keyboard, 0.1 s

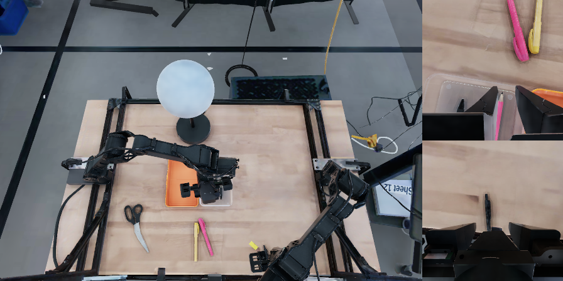R 206 955 -2, 3 100 4, 99 -3 12, 54. L -20 948 193, 5 88 -47, -98 -3 -17, 17. Camera 1033, -1 91 41, 100 1 0

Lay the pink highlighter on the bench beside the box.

R> a1 f1 s1 q1 L> a4 f3 s23 k1 q3
